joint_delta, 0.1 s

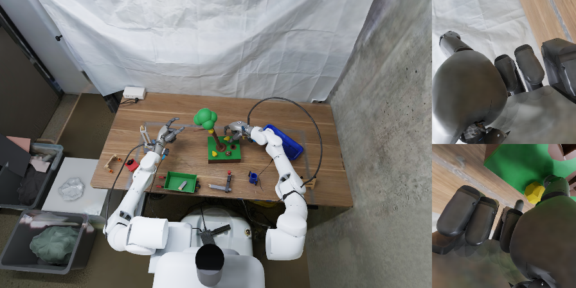R joints -9 -23 -45 -48 -34 30 23, 663 -25 66, -11 34 -93, -93 -37 -2, 48, tips -34 -138 236, -31 -196 238, -7 -141 131, 15 -145 126, 32 -145 125. L joints 53 39 16 -87 -40 -7 -1, 634 241 200, 46 -89 4, 81 40 -42, 95, tips -60 109 237, -62 219 236, -17 134 146, 1 139 144, 16 149 121. Camera -128 5 1299, 51 3 -86, 8 -100 2

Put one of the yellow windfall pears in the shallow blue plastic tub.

R513514490543496528480502t500500500i500501500
